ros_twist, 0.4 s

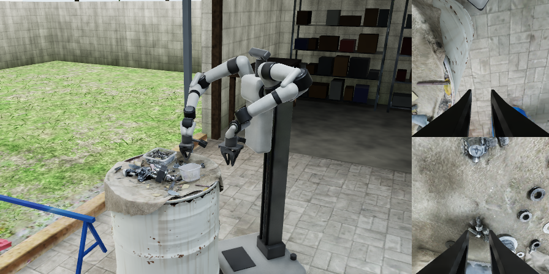R 394 -28 44, 1 0 -100, 49 87 0, 22. L 277 294 131, 0 1 -100, -59 81 1, 21. Camera 896 1711 823, -31 -89 -34, -94 33 0

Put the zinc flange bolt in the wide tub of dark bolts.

right_twist: {linear: {x: 0.000, y: 0.002, z: -0.033}, angular: {x: 0.00, y: 0.00, z: 0.00}}
right_gripper: {position: 0.023}
left_twist: {linear: {x: 0.000, y: 0.000, z: 0.000}, angular: {x: 0.00, y: 0.00, z: 0.00}}
left_gripper: {position: 0.021}
